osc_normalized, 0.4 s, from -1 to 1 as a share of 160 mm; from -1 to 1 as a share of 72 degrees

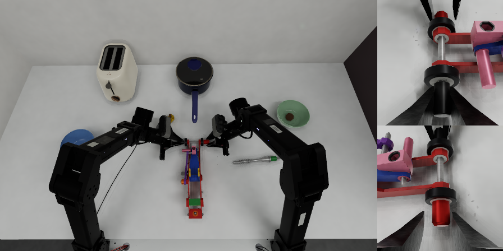R 369 -75 23, -12 70 -71, 98 -3 -19, 28. L 371 39 20, 0 -84 -55, -100 0 0, 14. Camera 56 -1 805, 44 1 -90, 0 -100 -1

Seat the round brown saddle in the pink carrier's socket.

[0.041, -0.223, 0.176, -0.046, 0.054, -0.089, -0.05, 0.000, 0.000, 0.000, 0.000, 0.000, 0.000, 1.00]
